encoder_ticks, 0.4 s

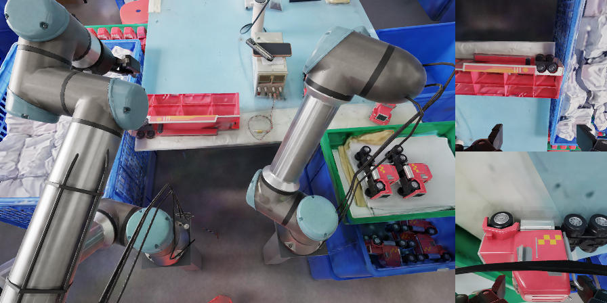R joints 53 -56 95 -136 -138 80, 492 -679 98, -37 -64 -67, 86 -50 0, 87. L joints 71 -127 112 -102 -82 -16, 368 287 414, 48 -1 -88, 1 100 0, 87. Camera -163 25 930, 47 -3 -88, -7 -100 -1
2651,1414,3131,496,483,2961,87,2860,602,3323,885,1119,1869,87

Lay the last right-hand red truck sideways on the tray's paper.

2648,1421,3135,483,484,2956,87,2860,602,3323,885,1119,1869,87
